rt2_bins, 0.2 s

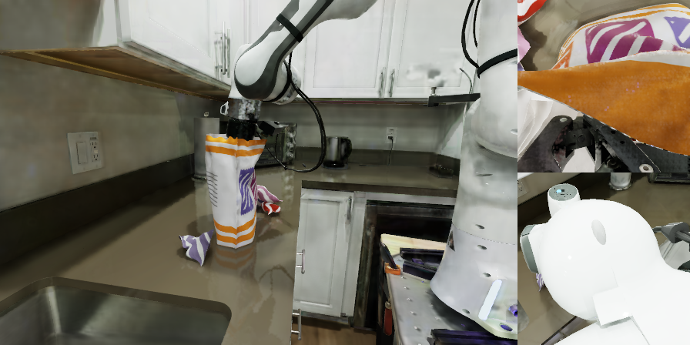R 544 -74 139, 14 3 -99, -13 99 1, 62. Camera 236 538 309, 35 -91 -21, -93 -36 2

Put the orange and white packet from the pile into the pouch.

0 128 128 128 129 128 129 47
